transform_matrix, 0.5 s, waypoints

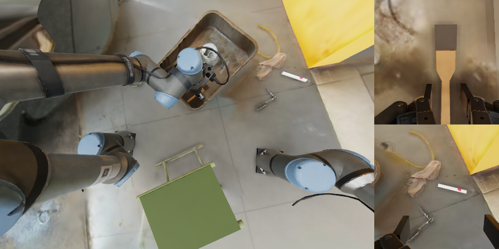R 369 -492 422, 49 0 -87, -2 -100 -1, 87. L 341 18 46, 10 -9 -99, -73 -68 -1, 37. Camera 87 8 641, 11 7 -99, 12 -99 -6
right matrix: 0.874 -0.016 0.487 0.369 -0.021 -1.000 0.005 -0.492 0.486 -0.014 -0.874 0.422; gripper: 0.087
left matrix: 0.671 -0.735 0.099 0.341 -0.729 -0.678 -0.092 0.018 0.135 -0.011 -0.991 0.046; gripper: 0.037

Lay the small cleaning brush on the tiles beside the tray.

left matrix: 0.670 -0.736 0.099 0.341 -0.730 -0.677 -0.092 0.017 0.135 -0.010 -0.991 0.042
